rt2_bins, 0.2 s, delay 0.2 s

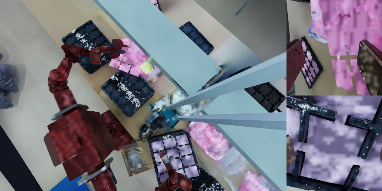R 343 -410 166, 3 1 -100, 2 -100 -1, 74. L 497 517 247, 74 9 -67, -63 -23 -74, 46. Camera 350 -56 1152, 9 16 -98, 87 -49 0

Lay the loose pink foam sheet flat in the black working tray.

0 128 128 128 128 128 128 0 113 124 122 126 104 120 123
